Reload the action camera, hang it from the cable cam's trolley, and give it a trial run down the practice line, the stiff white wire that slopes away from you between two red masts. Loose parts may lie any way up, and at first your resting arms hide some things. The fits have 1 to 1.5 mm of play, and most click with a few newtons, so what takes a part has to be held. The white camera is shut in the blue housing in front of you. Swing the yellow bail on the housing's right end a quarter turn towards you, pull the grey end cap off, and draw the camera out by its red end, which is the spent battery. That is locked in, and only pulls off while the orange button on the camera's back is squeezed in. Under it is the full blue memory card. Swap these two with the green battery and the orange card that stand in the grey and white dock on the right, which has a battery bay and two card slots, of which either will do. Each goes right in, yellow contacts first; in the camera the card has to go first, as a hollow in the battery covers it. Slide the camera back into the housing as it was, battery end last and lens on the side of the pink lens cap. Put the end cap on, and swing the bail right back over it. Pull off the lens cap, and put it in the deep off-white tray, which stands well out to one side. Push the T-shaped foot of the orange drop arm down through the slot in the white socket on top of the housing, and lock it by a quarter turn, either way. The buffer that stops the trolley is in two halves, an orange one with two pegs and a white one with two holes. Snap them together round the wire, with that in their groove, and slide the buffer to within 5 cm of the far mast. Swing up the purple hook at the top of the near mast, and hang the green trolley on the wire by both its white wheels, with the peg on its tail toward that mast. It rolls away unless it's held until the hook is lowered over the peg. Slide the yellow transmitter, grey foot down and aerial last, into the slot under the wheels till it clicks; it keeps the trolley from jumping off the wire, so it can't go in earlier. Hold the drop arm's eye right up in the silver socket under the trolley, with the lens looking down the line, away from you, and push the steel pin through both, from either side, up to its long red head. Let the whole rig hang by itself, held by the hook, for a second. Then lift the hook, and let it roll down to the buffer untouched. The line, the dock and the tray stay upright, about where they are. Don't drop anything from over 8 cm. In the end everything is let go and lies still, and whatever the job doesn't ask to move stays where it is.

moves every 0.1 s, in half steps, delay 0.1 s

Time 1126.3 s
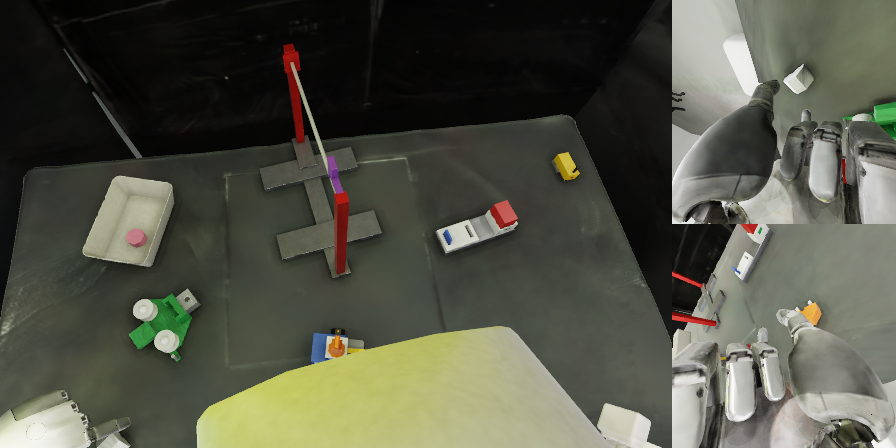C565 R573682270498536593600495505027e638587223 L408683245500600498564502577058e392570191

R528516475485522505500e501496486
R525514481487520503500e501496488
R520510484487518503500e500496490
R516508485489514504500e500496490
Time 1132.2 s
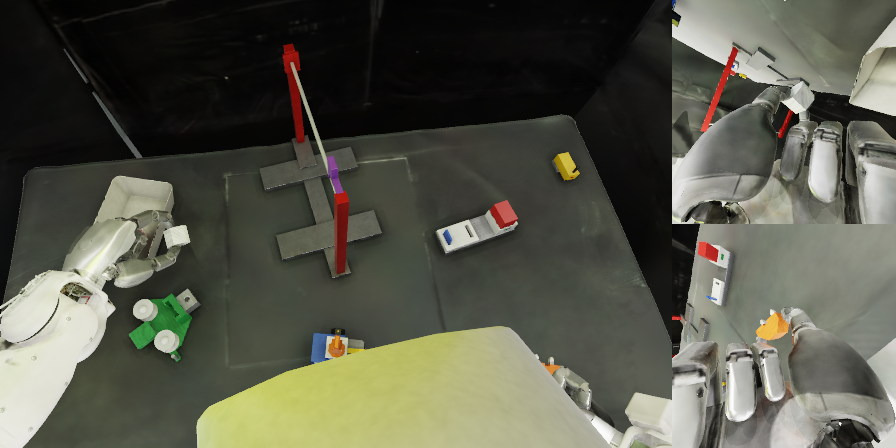C565 R583681272516551584598499482042e636584203 L432670327555574539464479591027e399615213

L640398625494500443490e560532607
L643394603492508451490e562516602
L638394582491512457490e560504591
L626402561492514463490e555496578
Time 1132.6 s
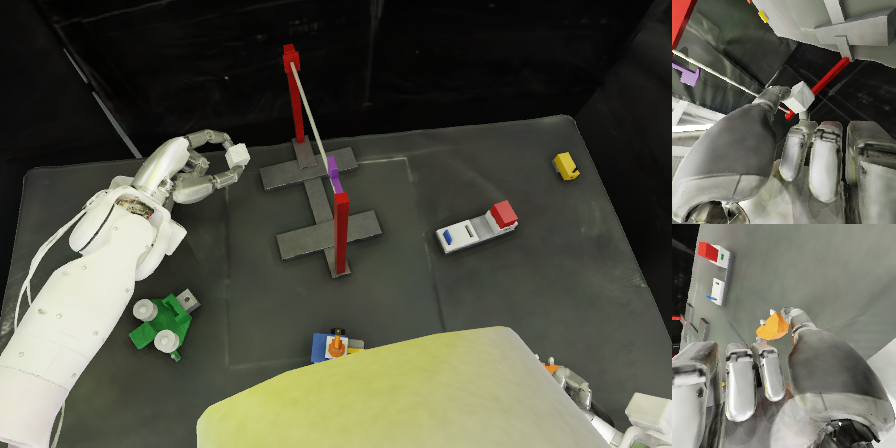C565 R583681272516551584598499482042e636584203 L461649352580549534460501592027e411621234

L606416540494514472490e546490561
L581436524496510481490e534490542
L546462512498506491490e519494525
L518486504e508498510
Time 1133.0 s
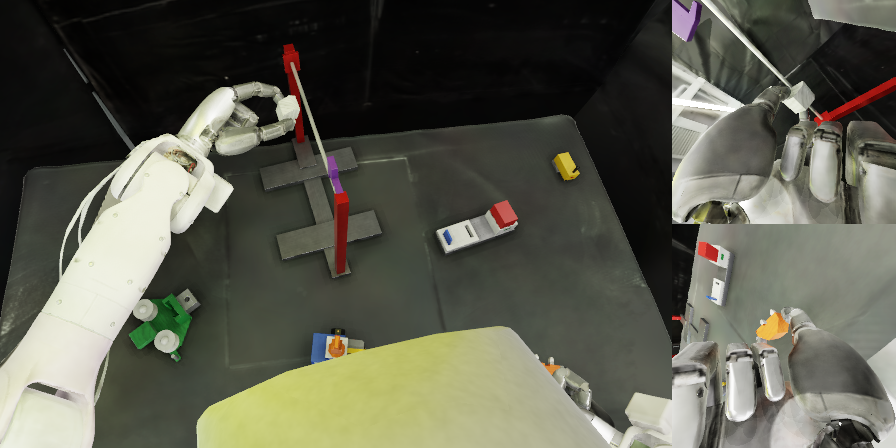C565 R583681272516551584598499482042e636584203 L480634359590535526469511594027e419620245

L503496503
hold
hold
hold
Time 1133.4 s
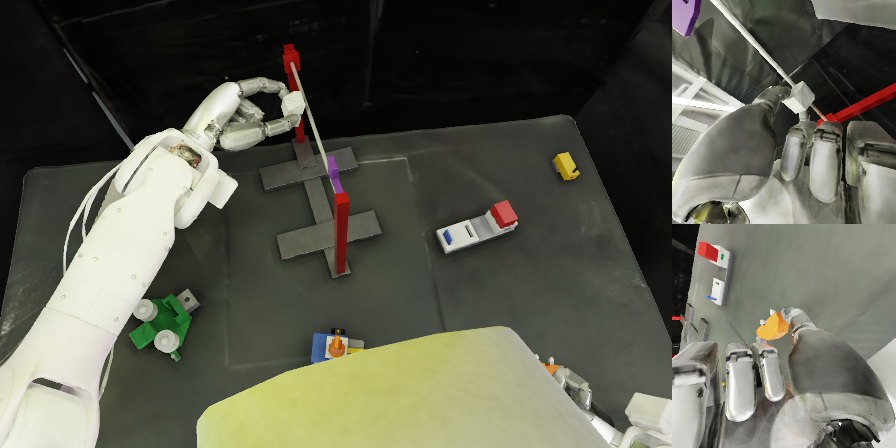C565 R583681272516551584598499482042e637584204 L482633360590534525469512594027e420620246

R499500506500498498490e501502504
R502502519506490493490e504504519
R504504540513480488490e506508538
R501504560520470484490e508512557
R495502581526462477490e506514573
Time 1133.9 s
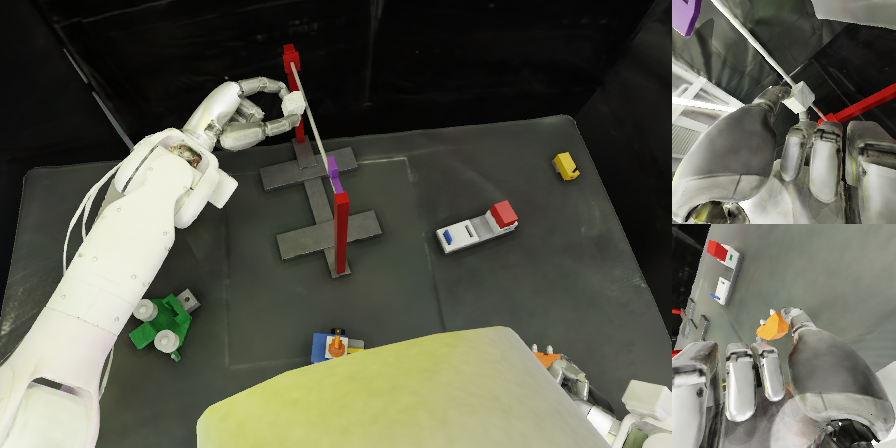C565 R583682279510544589599493492042e637585210 L482633360590535525469512594027e420620246

R484498599530454474490e503518589
R472490619537448473490e496518602
R453480631541444472490e486518612
R433470639545442471490e474518617
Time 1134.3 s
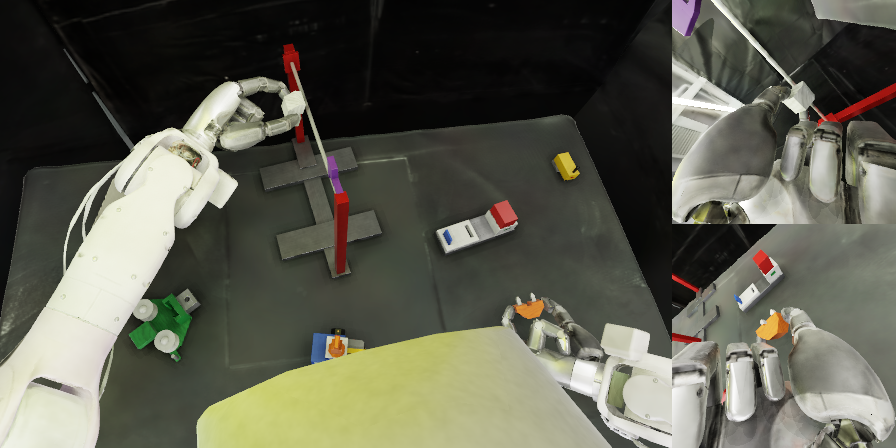C565 R579680301483521596593472522042e637589229 L482633360590535525469512594027e420620246

R412464640547442471490e461518620
R392446646551444472490e449514620
R374438636551446474490e438514615
R358428624550448476490e427510609
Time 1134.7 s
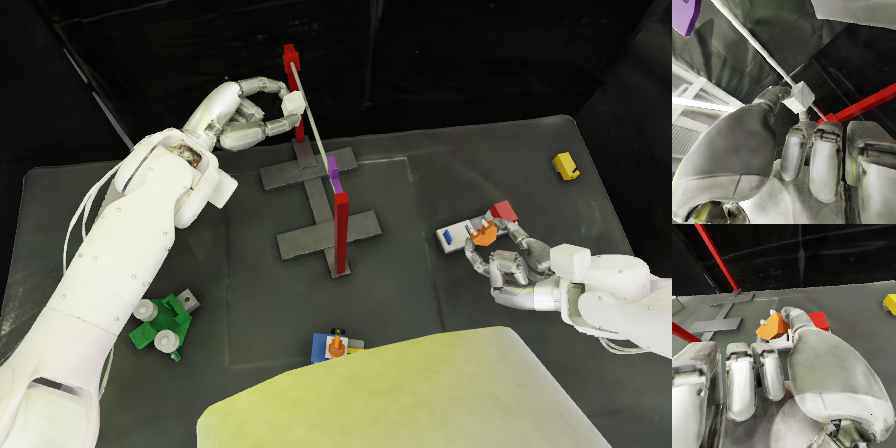C565 R560671331446496584569441541042e628592253 L482633360590535525469512594027e420620246

R349422610549452480490e419508599
R344418593549456484490e413506587
R347418573544460485490e412504575
R355420556541466489490e414500563
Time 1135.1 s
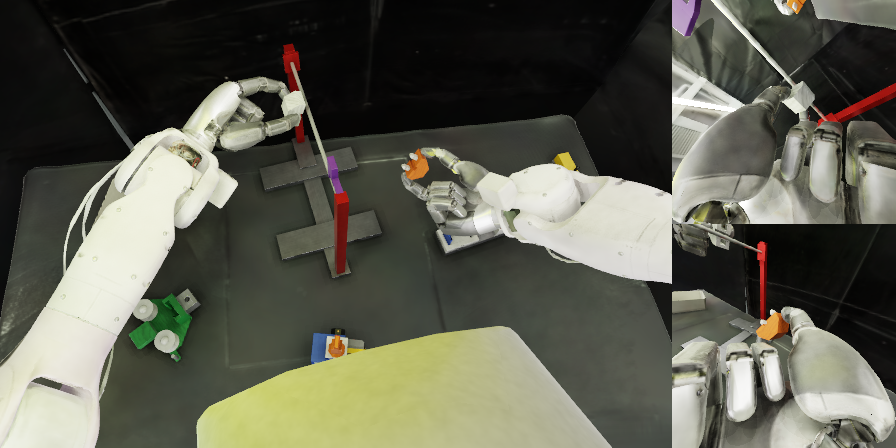C565 R529655353420480556545418535042e611594273 L482633360590535525469512594027e420620246

R368426543537474492490e419498550
R383434530530478492490e428498537
R405446520524484495490e441498528
R432462510515488497490e457498519
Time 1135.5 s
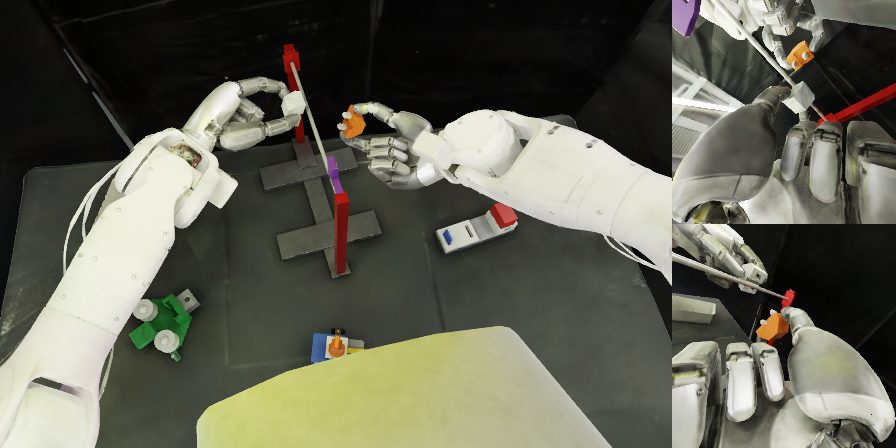C565 R503640361410474534534408520042e596594283 L482633360590535525469512594027e420620246

R460476504509494498490e476498509
R485490503e491500504
hold
hold
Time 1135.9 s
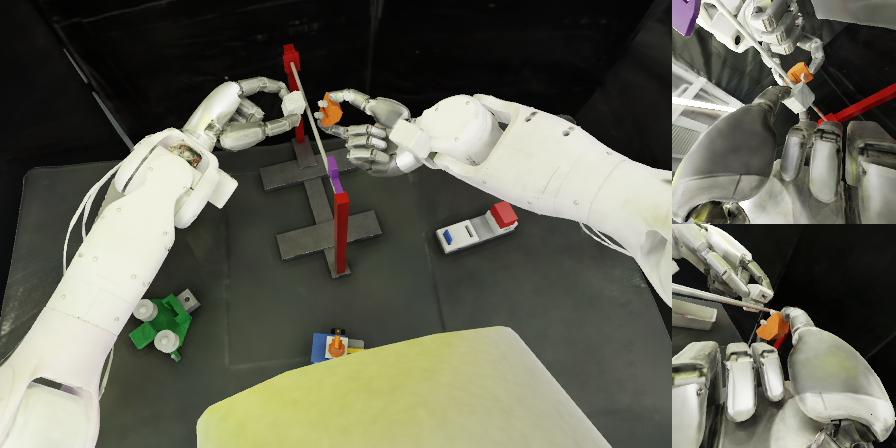C565 R496636362408474529532407516042e591593285 L482633360590535525469512594027e420620246

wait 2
R496500499 L502502500
R494498499 L504502501
R494498499 L506502501
R494496499 L506502501500500498490
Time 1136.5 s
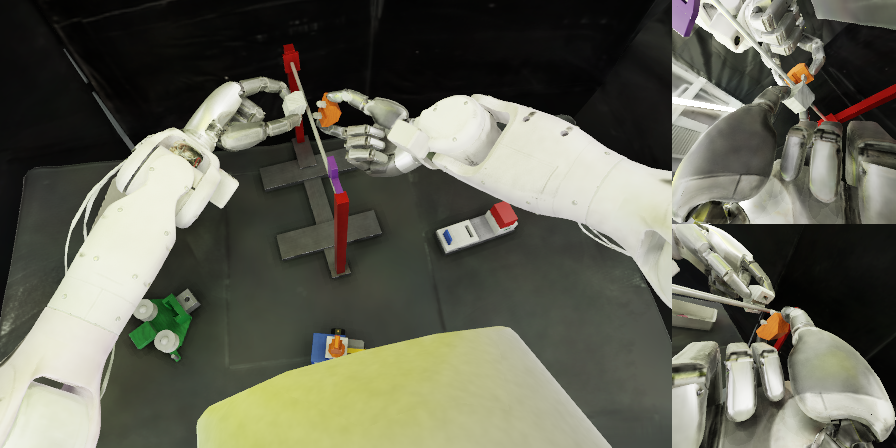C565 R495636362408474529532407517042e590593285 L482633360590535525470512595027e421620247

R494496499 L506502501
R496498499 L506502501
L506502501
L508502502
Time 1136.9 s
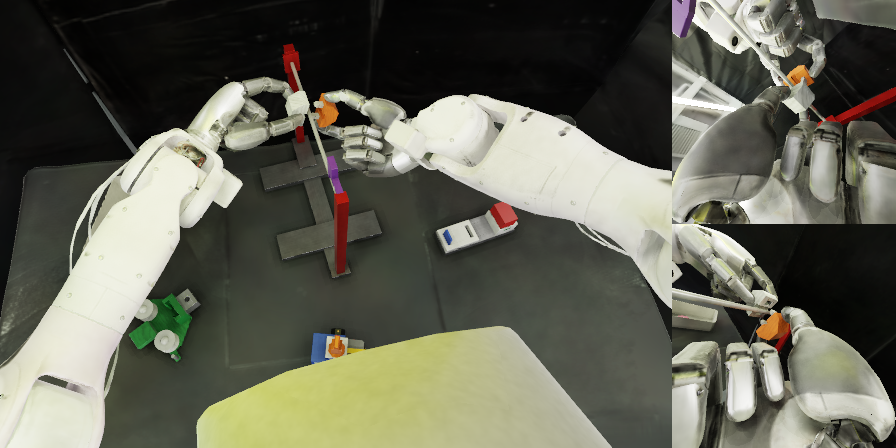C565 R494636362408474529532407516042e590593285 L483634360591534525470512594027e422620247

Re495488503 L508502502500500498490
Re495486503 L506502501
R500496502
hold
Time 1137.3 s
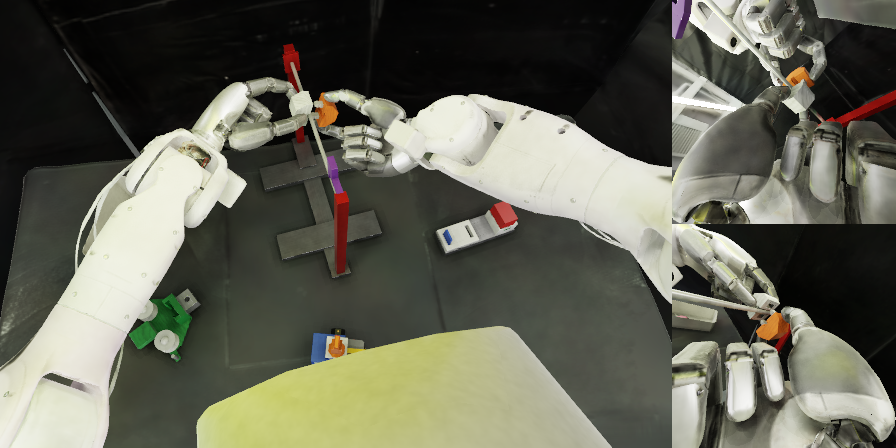C565 R494636362408474529532407516042e590592285 L484634360591533525470512594027e422621247

hold
hold
hold
hold
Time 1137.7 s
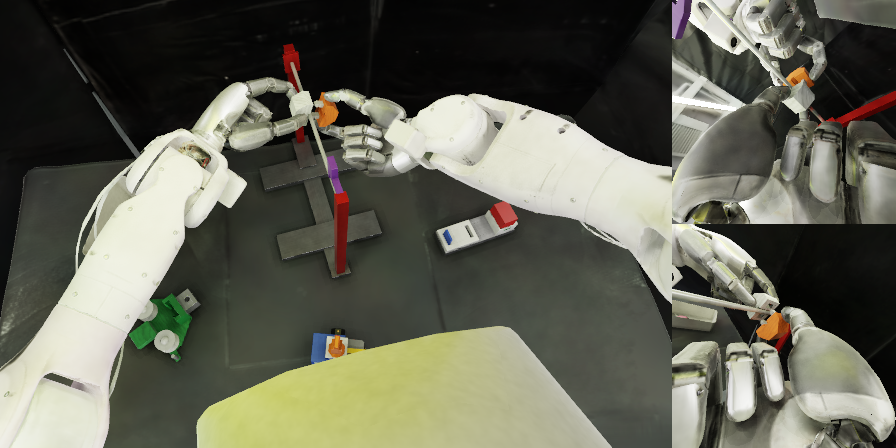C565 R494636362408474529532407516042e590592286 L485634360591533525470512595027e422621247

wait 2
R498498500
R494498499
R492498498
R494498499
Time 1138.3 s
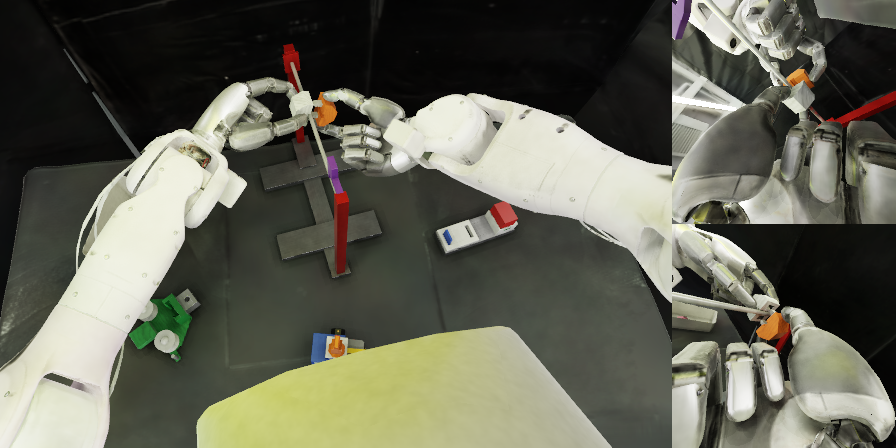C565 R494635362408474529532407516042e589591286 L485634360591533525470512595027e422621247

hold
R496500499
R494498499
R494498499
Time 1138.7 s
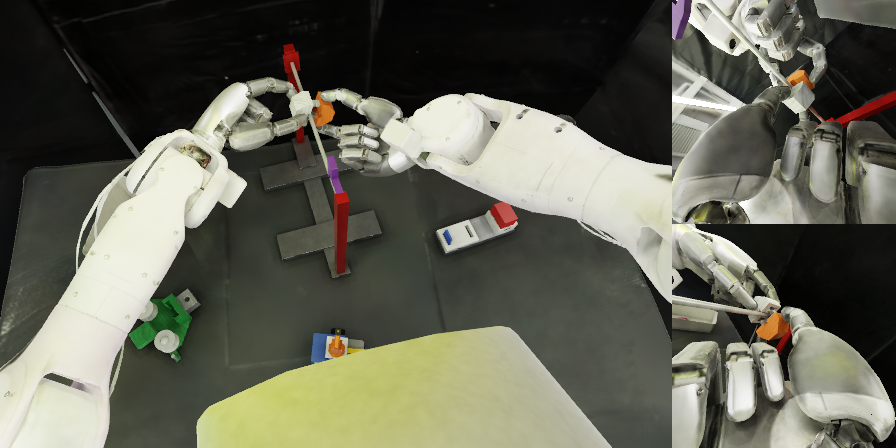C565 R493635361408474529532407516042e589591286 L485634360591533525470512595027e422621247

R494498499
R494498499
R494498499e493488503
R494498499e493486503
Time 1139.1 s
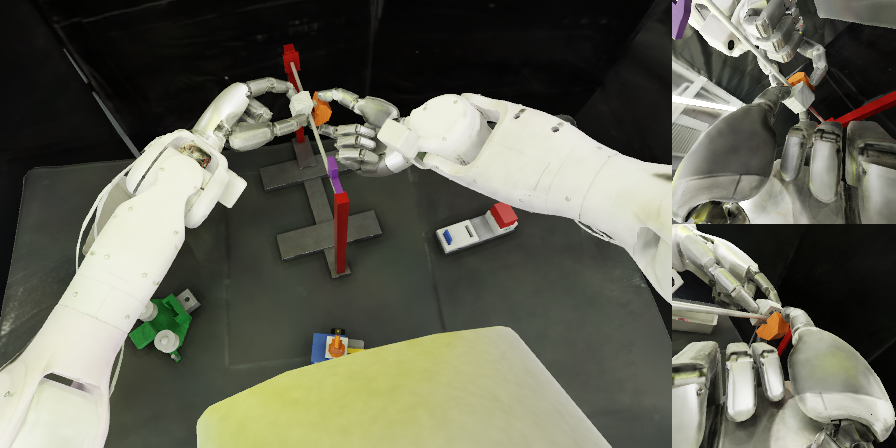C565 R492635361408474529532407516042e588591286 L485634360591533525470512595027e422621247

R493496496
R495496497
R494498499
R494498499
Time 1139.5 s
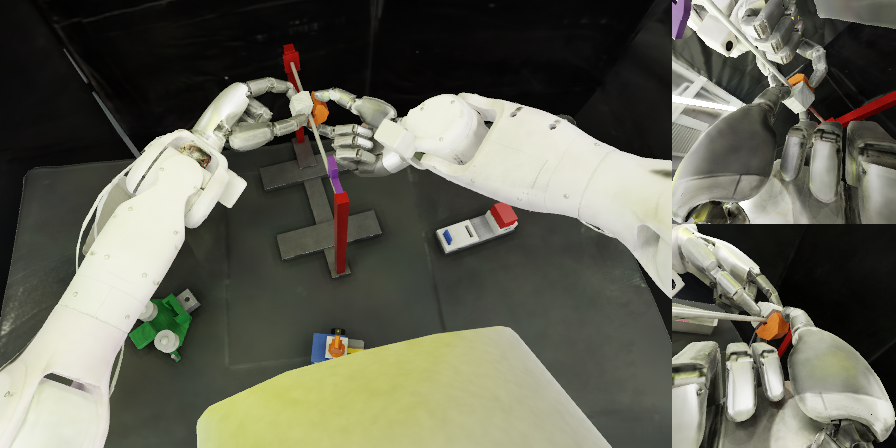C565 R491634361408474529532407516042e587589286 L485634360591533525470512595027e422621247

R494498499
R494498499
R494498499
R494498499
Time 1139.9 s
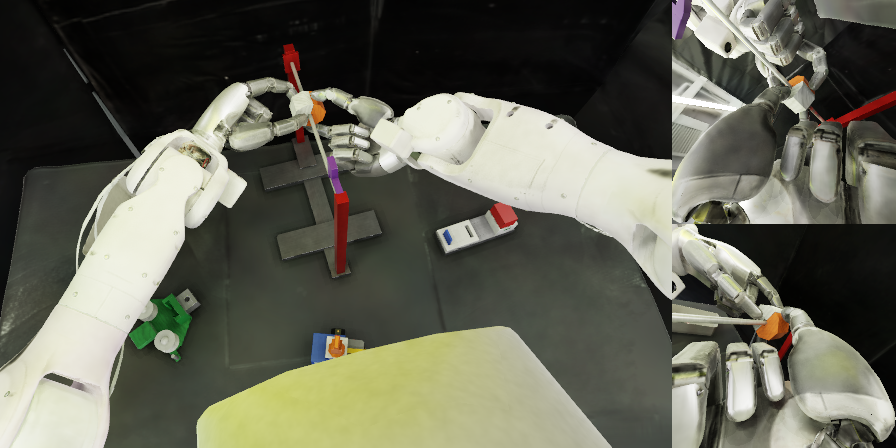C565 R489634361408474529532407516042e587589287 L485634360591533525470512595027e422621247

R495498497
R497498497
R497498497
R497498497
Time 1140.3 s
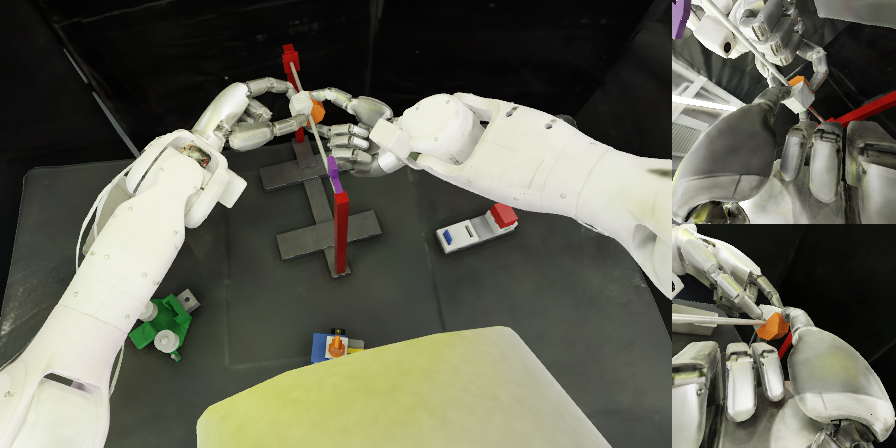C565 R489634361408474530532406516042e587589287 L484634360591533525469512594027e422621247

R497498497
R497498497
R497498497
R497498497
R497498497498500502516
R497498497498500502516
R497498497500498500515
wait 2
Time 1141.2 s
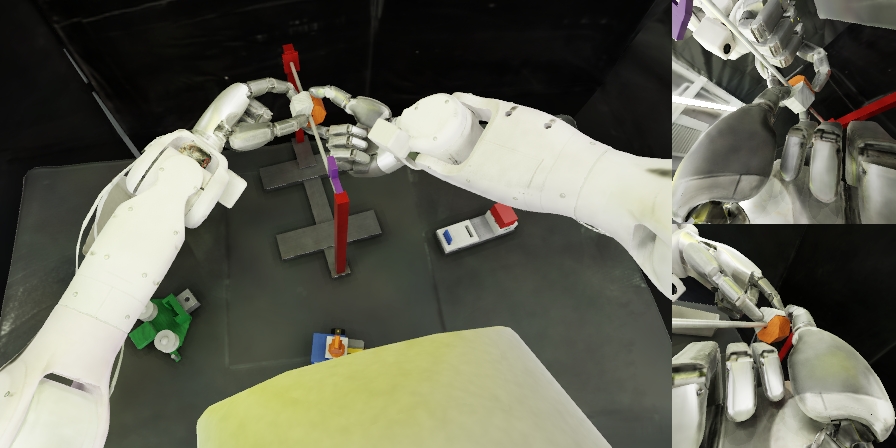C565 R489634360408474529532407517052e587589287 L485634360591533525470512595027e422621247

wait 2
R502500498 L500500502500500500514
R506502499 L498500502500500500513
R513504497 L498500502500500500519
R520506494 L498500502500500500508
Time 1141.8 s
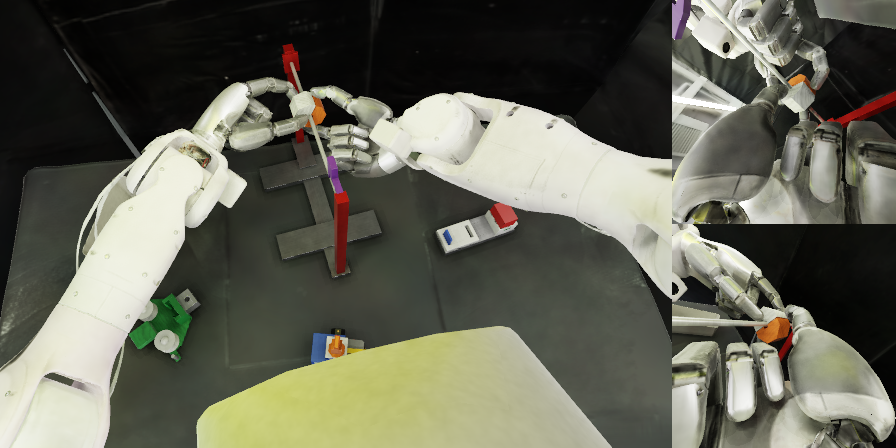C565 R489634360408474529532407517052e587589286 L484634361591533525470512594034e423621248

R526506493 L495502505
R526506493 L494504507
R517504496 L497502505
R515504495 L495500513504494509500
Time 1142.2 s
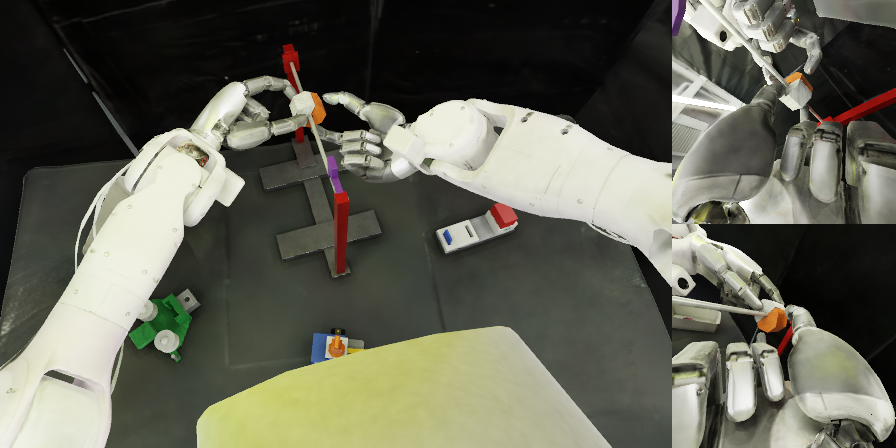C565 R494635359408474529532407517052e591589285 L483635361591533525470512594039e423620248

R522504495 L491498523506488518500
R524506495 L491498523506488518500
R520504494 L489498522507490516500
R515504495 L488498526506488518500
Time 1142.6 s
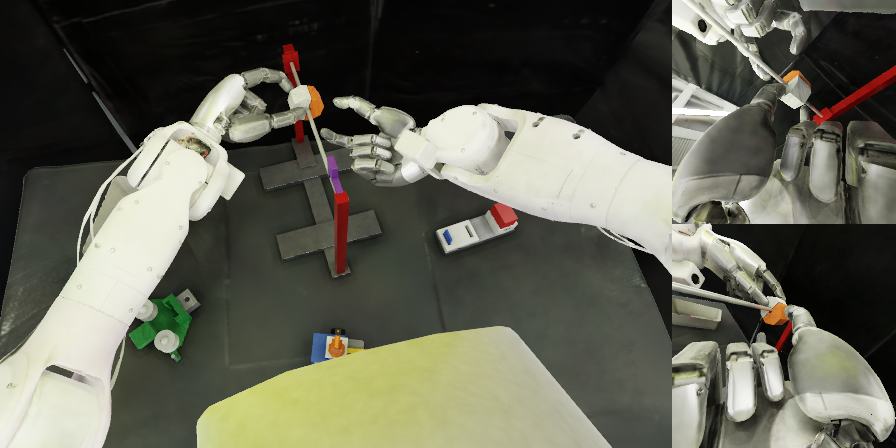C565 R498636357408474529532407517052e594589284 L482635366585541533462504592039e423619249

R513504497 L491498525506488518500
R509502498 L493498523506488518500
Re498488502 L491498525508486520500
Re495488503 L491498523506488518500
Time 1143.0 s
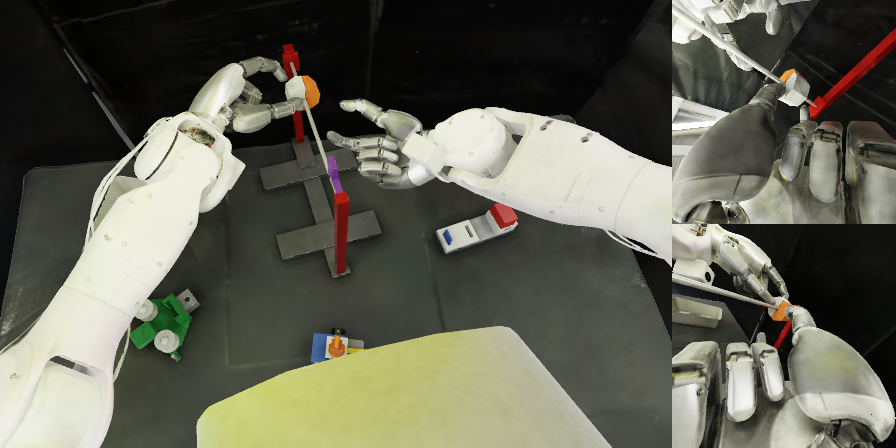C565 R500637357408474529532407517052e596589283 L480634371575550543454494588039e424617252

L491498523507490516500
L491498523506488518500
L491498523506488518500
L495498513504494509500
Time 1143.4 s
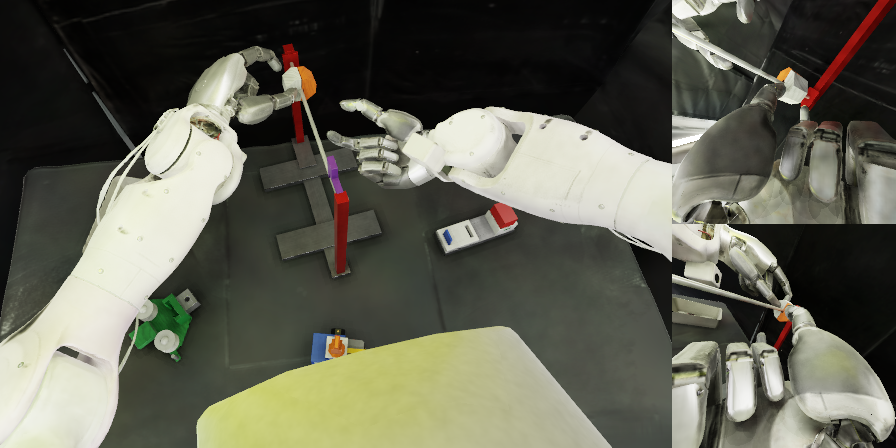C565 R500637357408474529532407517052e595587284 L478634375564557551448483584039e426615254

L495498511504494509500
L495498515503492513500
L494498517504492511500
L495498515506492511500
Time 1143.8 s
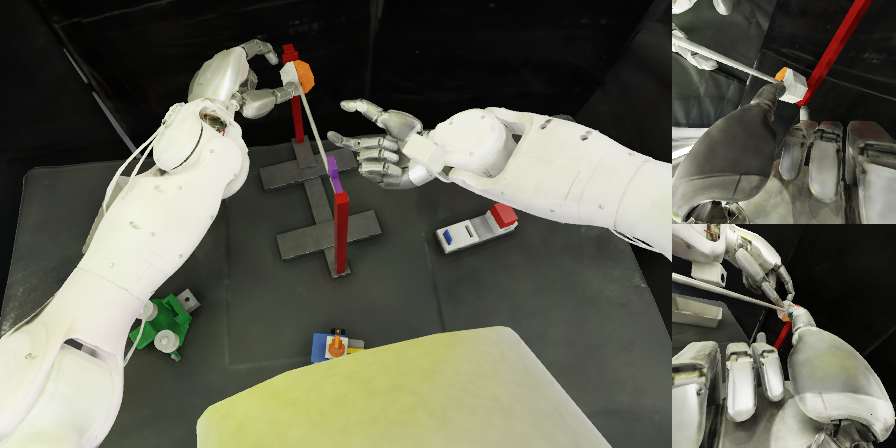C565 R500637357408474529532407517052e595587284 L477634378556560556445476580039e428614256

L496500509504494509500
L498496500
L495496493
L493496492
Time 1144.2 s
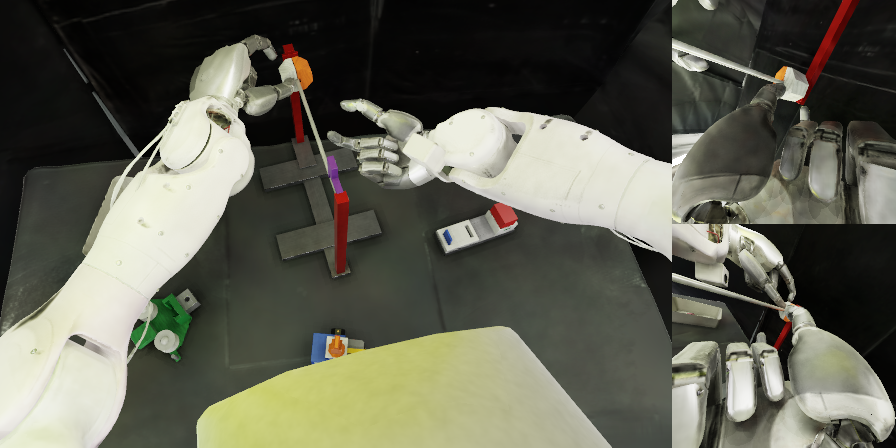C565 R500637357408474529532407517052e595587284 L476633379552562559444472578039e428613256

L495498493
Re493490503 L495496495
Re493490503 L495496495
L495496497
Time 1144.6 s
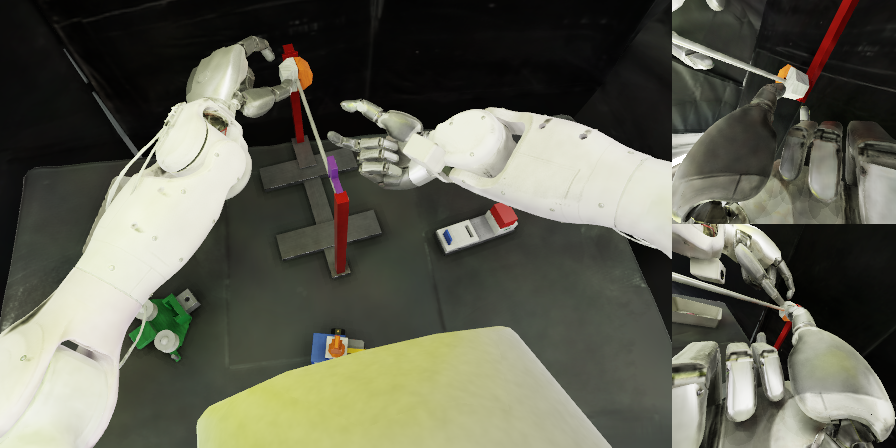C565 R500637357408474529532407517052e595586284 L476632378552562560444472578039e426613255

L495498497
L495498495
L495498495
L495498497
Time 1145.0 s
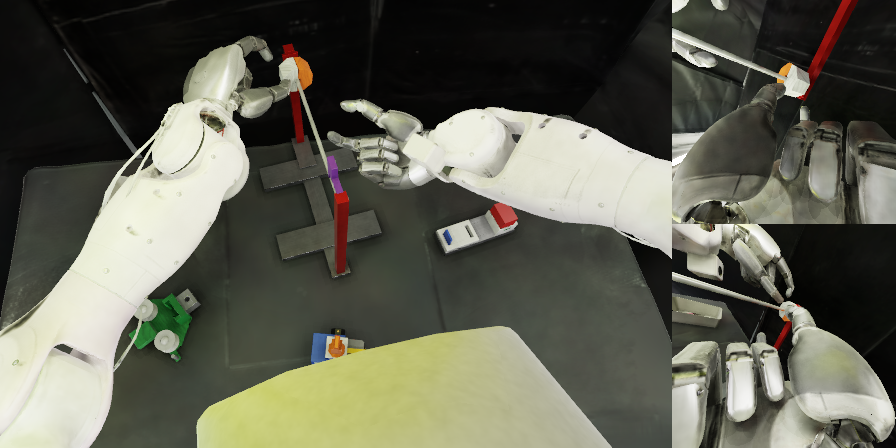C565 R500637357408474529532407517052e595586284 L475631377552562560444471578039e425613254

L495498497
L495498497
L495498497
L495498495
